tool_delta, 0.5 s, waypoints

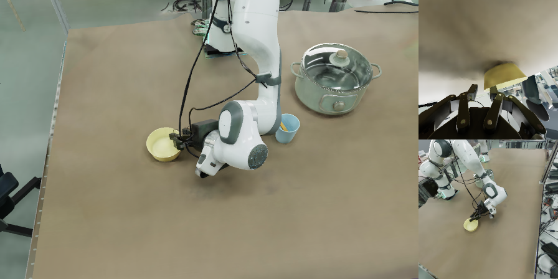R -97 949 681, -61 53 58, -77 -26 -58, 32. Camera 989, 0 82 57, 100 0 0

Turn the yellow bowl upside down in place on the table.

R491502502498500500499
